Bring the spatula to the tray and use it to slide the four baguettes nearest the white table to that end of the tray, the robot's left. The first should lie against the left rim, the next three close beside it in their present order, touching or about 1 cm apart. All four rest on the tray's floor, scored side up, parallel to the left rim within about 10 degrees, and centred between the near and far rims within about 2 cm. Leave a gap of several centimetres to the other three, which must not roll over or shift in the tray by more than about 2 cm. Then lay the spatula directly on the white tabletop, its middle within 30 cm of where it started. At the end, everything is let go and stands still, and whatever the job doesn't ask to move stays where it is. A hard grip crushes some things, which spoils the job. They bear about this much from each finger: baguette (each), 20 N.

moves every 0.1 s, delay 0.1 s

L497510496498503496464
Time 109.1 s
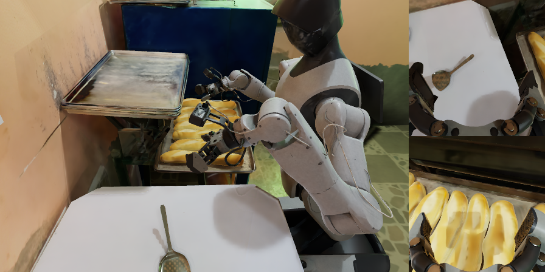C536 R487659560408527473473503596121e613680569 L488620389420556521524499597121e591639351

L494519492497505492464
L489536484494508484476e502466488
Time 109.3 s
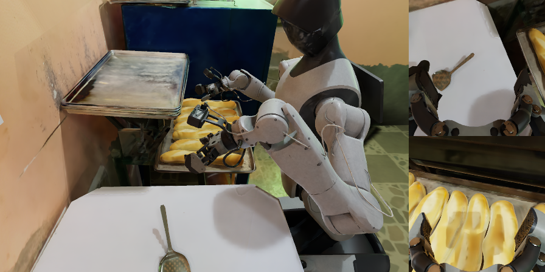C536 R487659560408527473473503596121e613680569 L486624388424561523528500596091e591636350

L486548479492512479494e493459489
L483559470490513478500
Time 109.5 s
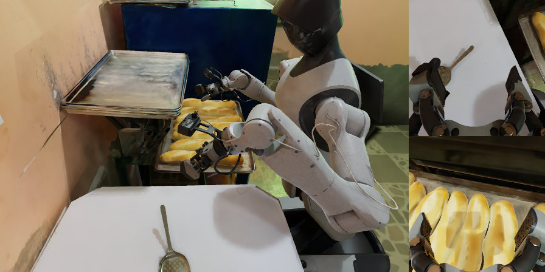C536 R487659560408527473473503596121e613680569 L484631386433570526536500593086e590632349

L480562471490515478500
L478561475492515482500
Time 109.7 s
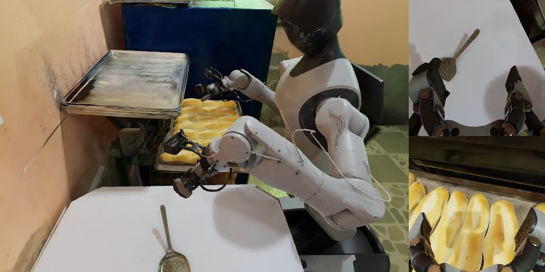C536 R487659560408527473473503596121e613680569 L481645379448582526546501589085e584629350

L478558477494515486500e466492513
L483552477495513490500
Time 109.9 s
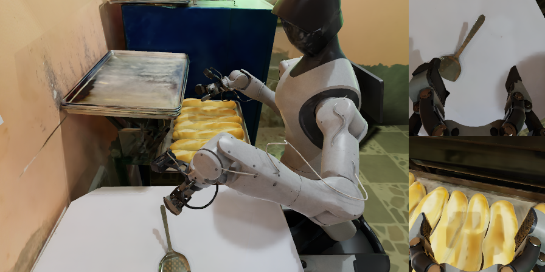C536 R487659560408527473473503596121e613680569 L476658375462588527557500582085e576630353

L485545480496511493500
L488535485497508495500
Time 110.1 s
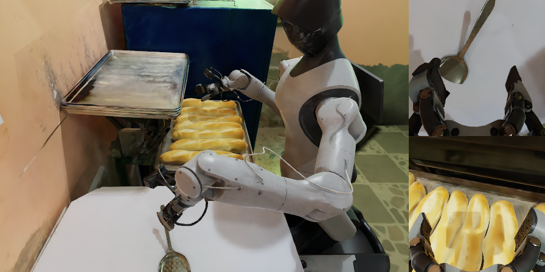C536 R487659560408527473473503596121e613680569 L473668370470592527565499576085e570629356

L491529489497506496500e483495510
L493518493498504498500e489490505
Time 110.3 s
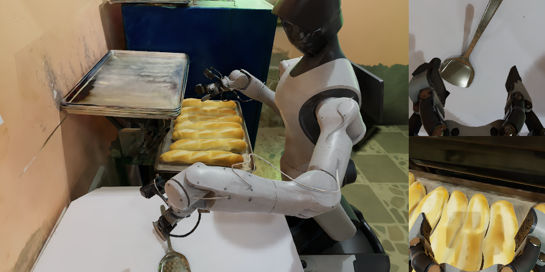C536 R487659560408527473473503596121e613680569 L471675367475593526570499572085e566630358

L497511494499502498500
L498504497
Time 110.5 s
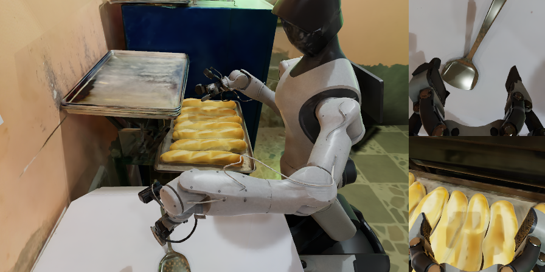C536 R487659560408527473473503596121e613680569 L470679366477594526572499569085e564628359

hold
hold
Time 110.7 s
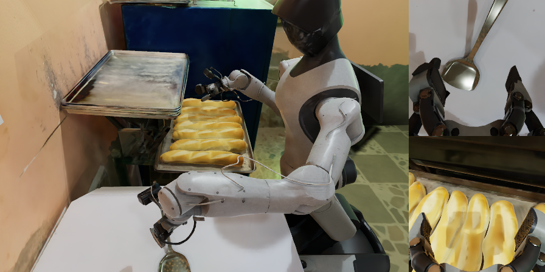C536 R487659560408527473473503596121e613680569 L470679366477594526572498569085e563628360

hold
hold
L497508504497501497470
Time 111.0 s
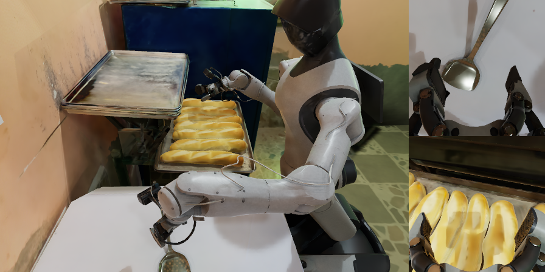C536 R487659560408527473473503596121e613680569 L469679366477594526572498569085e563628360

L494515509494501495470
L490522516492502493481
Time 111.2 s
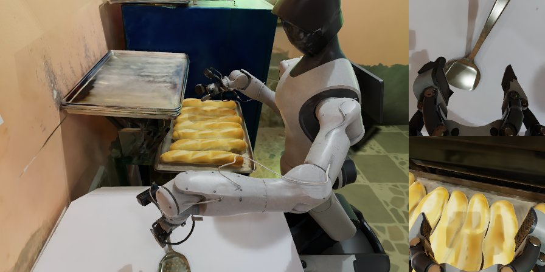C536 R487659560408527473473503596121e613680569 L468683367481596522572499569060e560628363

L489525516490502491500e471493527
L491524514493501493500e477492522
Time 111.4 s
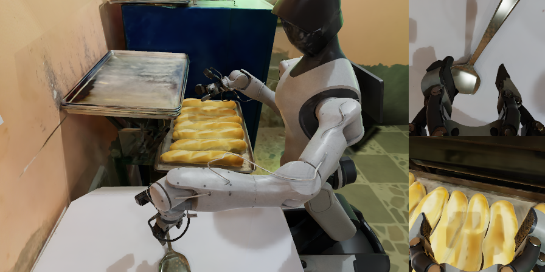C536 R487659560408527473473503596121e613680569 L467687369486597517573499568056e556628366

L494521507495500496500
L498521501497500498500
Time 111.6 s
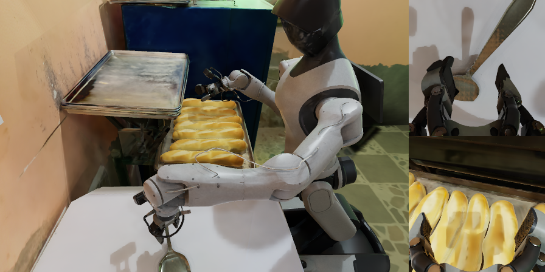C536 R487659560408527473473503596121e613680569 L465692372490599513574499568056e552627371

L499521502
L501517500
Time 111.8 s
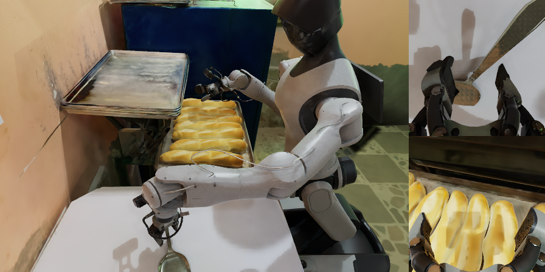C536 R487659560408527473473503596121e613680569 L464696372491599511574499568056e550628373

L502512500e499495500
L501506500e499493498
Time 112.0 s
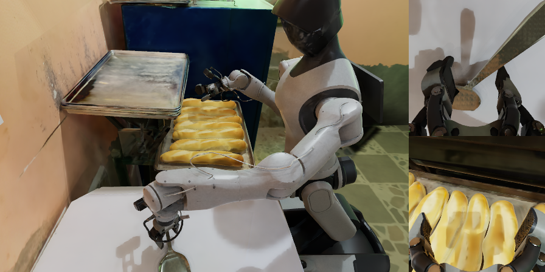C536 R487659560408527473473503596121e613680569 L464699373491599512574499568056e550628373

L501501495
L500499498
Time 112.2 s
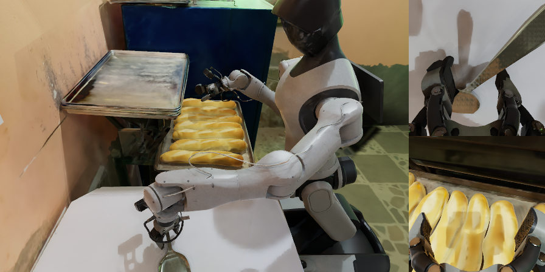C536 R487659560408527473473503596121e613680569 L465700373491599511574499567056e550627373

hold
hold
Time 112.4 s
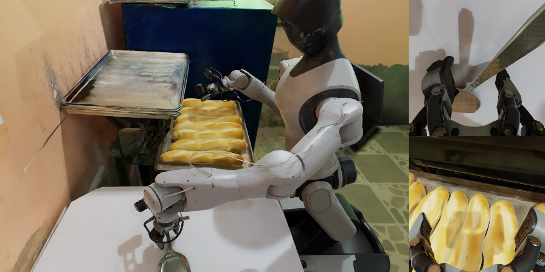C536 R487659560408527473473503596121e613680569 L465700372491599511574499568056e550627373

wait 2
R504496506496501496500 L500500500500500500460
R509492512493502492500 L500500500500500500460
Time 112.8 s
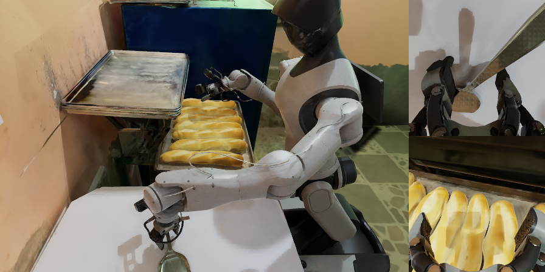C536 R487660560408528473473505596121e612680569 L465700372491599511574499568049e550627373

R512484520491503490500 L500500500500500500460
R514481523489504487500 L500501500500500500476
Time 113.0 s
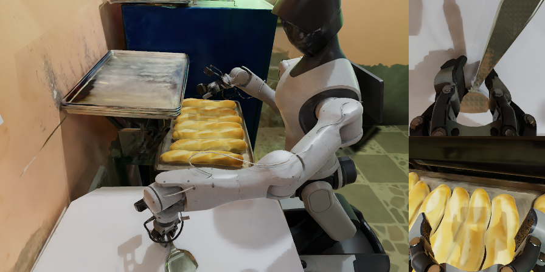C536 R490658563410534472475513596121e611679571 L465699372491599511574499568020e550627373

R514480526489505487500 L500501500500500500484
R514480526489504488500 L500501500500500500484e499492499
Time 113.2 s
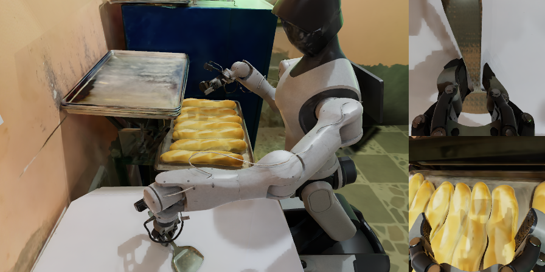C536 R493655567413541471480525595121e608677575 L465699372491599511574499568016e550627373

R513482523490503489500e498476532 L502491502501500500484e503488492
R511484521492503490500e504472534 L505481501500501501490
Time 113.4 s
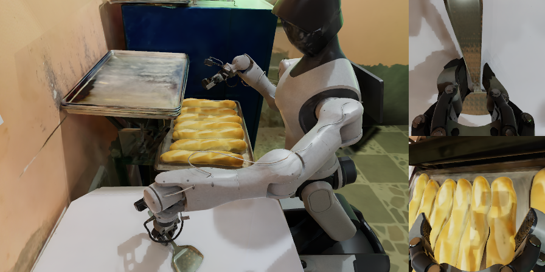C536 R496651572417546469485535593121e606674580 L465699373491599512574498568016e550625372

R508493516496503492500 L506467507503502503490
R504496510498502496500 L509459511504503504490
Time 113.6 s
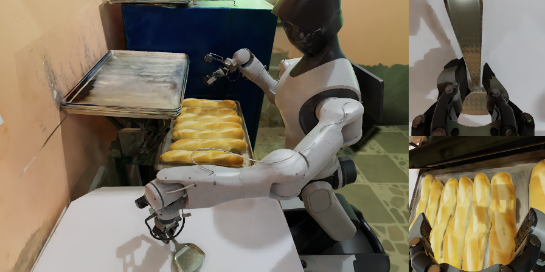C536 R498649575419550468490541591121e606669585 L466695373491599512574499567016e552623369

R502498504e511485514 L513455520507504506490
R501498502e515482515 L519457529510506507490e531480471
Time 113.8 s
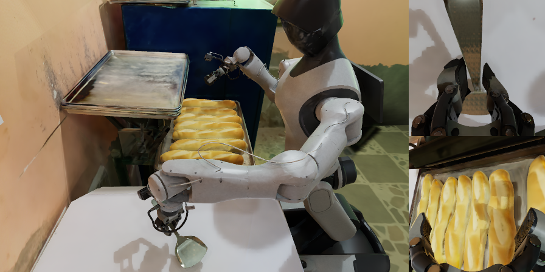C536 R498647577420550468491543590121e608666588 L469684378487598518576498565016e558619362

R502503502 L527460539513508509490e538482469
R501502501 L533462545515509511490
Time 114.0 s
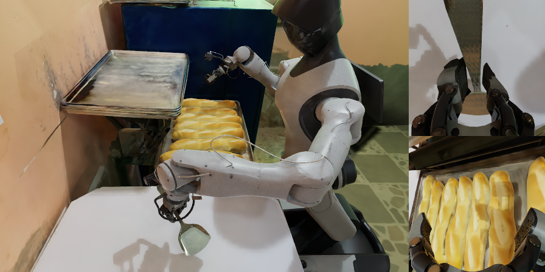C536 R498648577420551468491542590121e610664590 L473677383483595525579498562016e564617358

Re507490508 L534466551517509510490
Re509487509 L533468555518509509490
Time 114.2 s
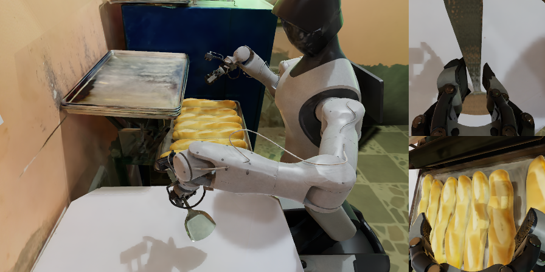C536 R498648577420551468491542590121e611663591 L479669393477590536583498556016e572615352

R501503501 L531472559518510509490
L529474560518510509490
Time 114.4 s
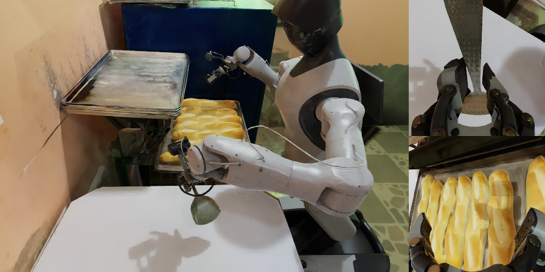C536 R499648577420552469492542590121e612661592 L485661405473583549586498550016e578614349

L527477562518510507490
Re507489508 L525479563518509506490
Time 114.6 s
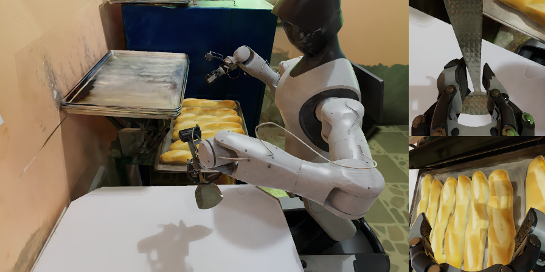C536 R499648577420552469492542590121e612661593 L490655418472574561590498543016e582614348

Re508487508 L522481566519509505490
L520484567519510505490e492515504
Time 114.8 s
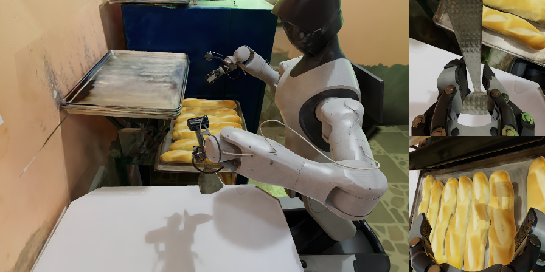C536 R498648577420551468491542590121e613660593 L494650431472564572593498537016e583615348

L517487569518510504490e483521508
L516489571519509503490
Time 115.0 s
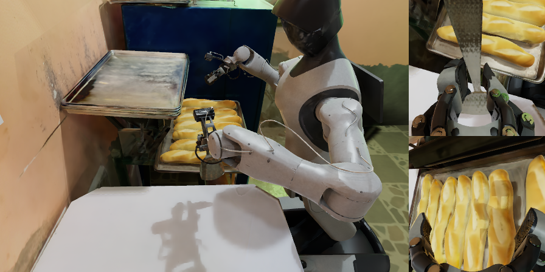C536 R499648577420552469492542590121e614659594 L497647444475553581595499531016e581618349

L514492572519509502490
L514495572518509502490
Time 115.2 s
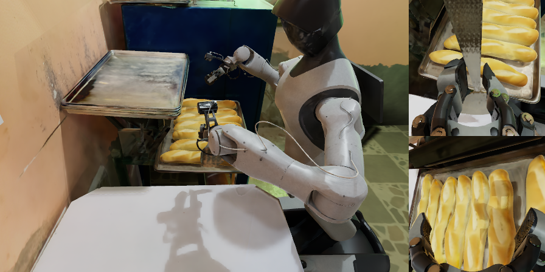C536 R499648577420552469492542590121e614658594 L500644459478541589597499525016e576623351

Re504492505 L511498572517509501490
Re504492505 L508501571517509500490
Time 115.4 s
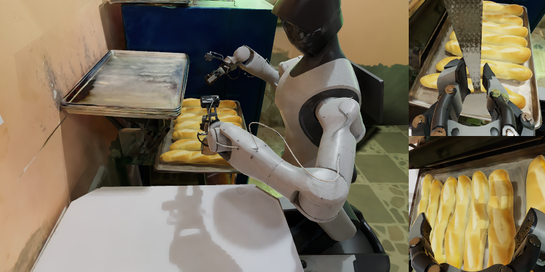C536 R498648577420551468492542590121e615658594 L502642474483529594598499518016e569629356

L505502571515508499490e467540545
L504504571513507499490e470539551
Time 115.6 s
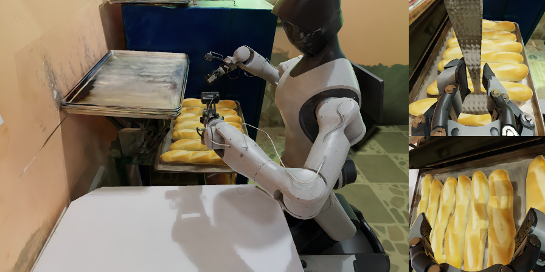C536 R499648577420552469492542590121e615657595 L502642488488518598599499512016e562636364

L502502572512505499490
L501504572510505498490
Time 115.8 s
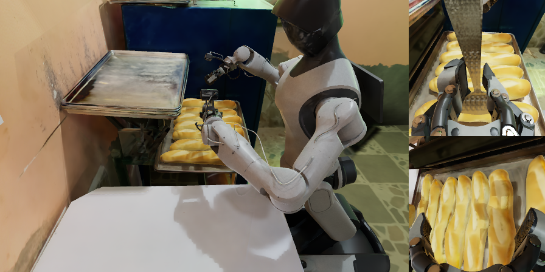C536 R499648577420552469492542590121e615657595 L502642502492509599600499508016e556644375

L501506569508505498490
L500507567506504499490
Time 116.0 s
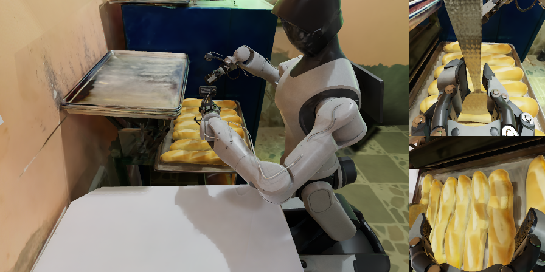C536 R499648577420552469492542590121e615656595 L502643516495503600600499505016e551648387

L500505559504503499490
L501504551503502499490
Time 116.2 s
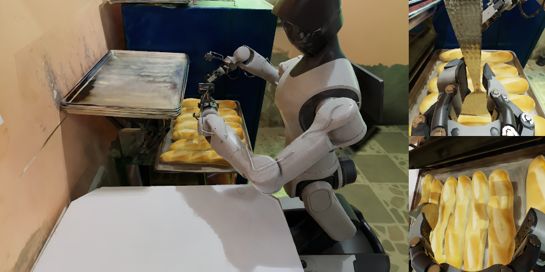C536 R499648577420552469492542590121e615656595 L501644532497498600600498503016e547650401

L500503539503502499490e496503539
L501504532502502499490e498502533
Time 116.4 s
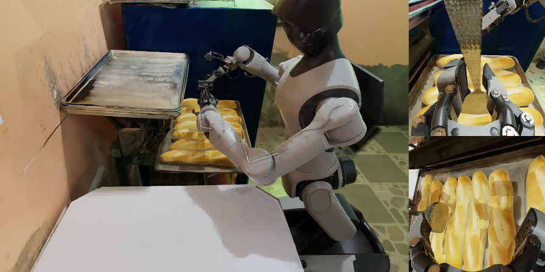C536 R499648577420552469492542590121e615656595 L500644539498497600600498502016e546651408

Re502495503 L500502520
Re502495503 L502501513502501500490
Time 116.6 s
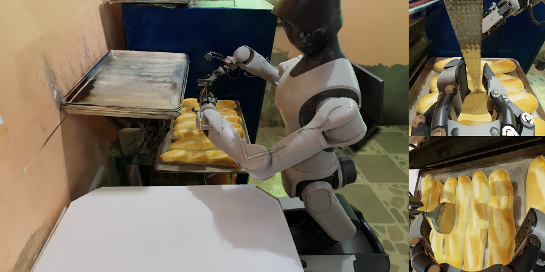C536 R498648577420551468492542590121e616656596 L500645544498496600600498501016e545651414

L501500506
L503501503
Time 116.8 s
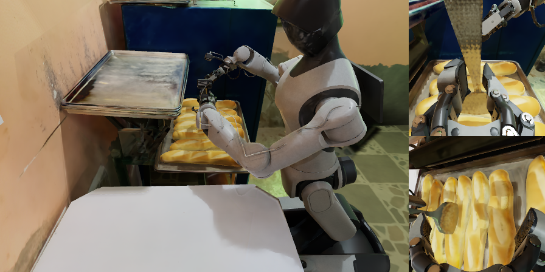C536 R499648577420552469492542590121e616655596 L500645546498495600600498502016e545651416

L503500502
L503500502
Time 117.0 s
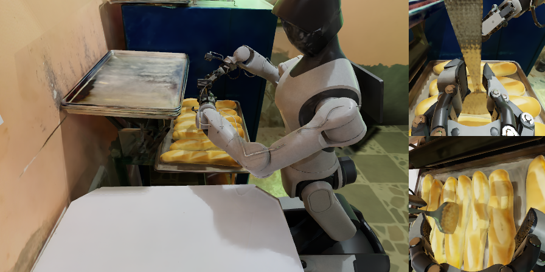C536 R499648577420552469492542590121e616655596 L500645546498495600600498501016e545651416

L503501502
L503501502
L502500501
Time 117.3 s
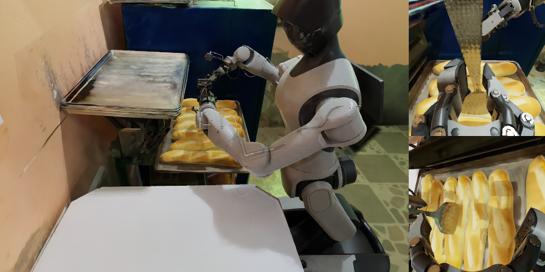C536 R499648577420552469492542590121e616655596 L500645546499495600600498501016e545651416

hold
hold
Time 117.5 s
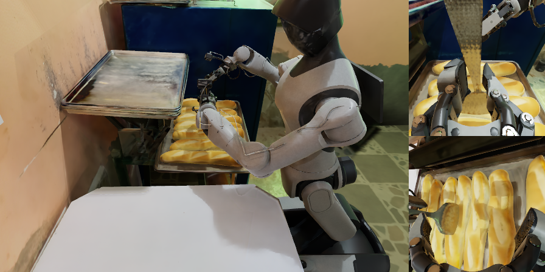C536 R499648577420552469492542590121e616655596 L500645546499495600600498501016e545651416

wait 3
L500509499
L500519499
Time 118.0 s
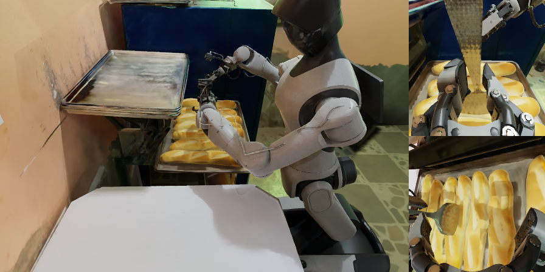C536 R499648577420552469492542590121e616655596 L500645546499494600600498501016e545651416

L501528499
L501529499
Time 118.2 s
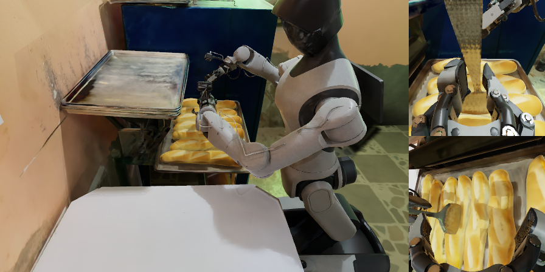C536 R499648577420552469492542590121e616655596 L500649546499494600600499501016e546652416

L501529499
L500530499
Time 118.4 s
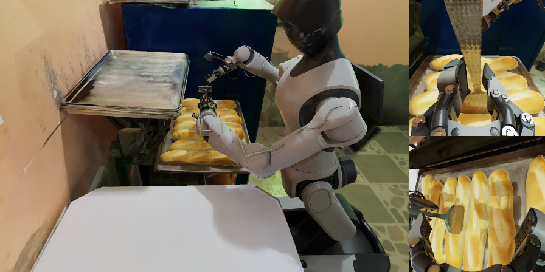C536 R499648577420552469492542590121e616655596 L500654546499493600600499500016e547653417

L500529497493500499490
L499523495488499499490
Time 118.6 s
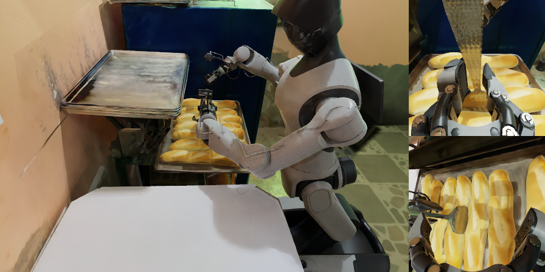C536 R499648577420552469492542590121e616655596 L500659546500495600600498500016e547654418

L499508494484500500490
L500503493480500500490
